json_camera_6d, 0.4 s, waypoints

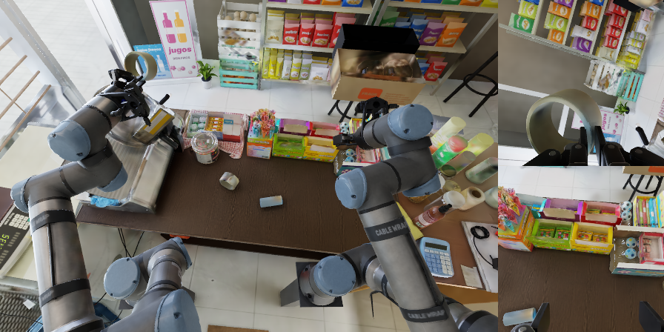R 336 -75 824, -1 6 100, 100 1 1, 88. L -322 -251 735, 16 -67 73, 24 74 63, 12. Camera 1085, 1 -53 -85
{"right": {"position": [0.336, -0.075, 0.824], "rotation": [0.012, -0.998, 0.058, 1.000, 0.012, 0.008], "gripper": 0.088}, "left": {"position": [-0.322, -0.251, 0.735], "rotation": [0.959, -0.073, -0.275, 0.237, 0.741, 0.629], "gripper": 0.012}}

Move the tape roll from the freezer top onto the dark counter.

{"right": {"position": [0.336, -0.075, 0.824], "rotation": [0.012, -0.998, 0.058, 1.000, 0.012, 0.008], "gripper": 0.088}, "left": {"position": [-0.225, -0.236, 0.905], "rotation": [0.948, -0.002, -0.318, 0.123, 0.924, 0.361], "gripper": 0.000}}
